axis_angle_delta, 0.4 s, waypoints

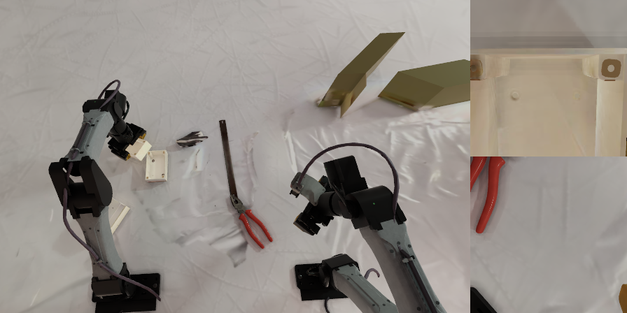R 186 -236 182, 20 26 -94, 79 -62 0, 93. L 464 326 36, -2 1 -100, 86 -51 -2, 67. Camera 42 -28 886, 39 -2 -92, -6 -100 0

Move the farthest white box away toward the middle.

right position: -0.1 0.0 0.0; rotation: 0.84 -0.34 -0.43 0.8; gripper: 9.4
left position: 0.0 -0.1 2.4; rotation: 0.42 -0.09 -0.91 3.2; gripper: 4.7
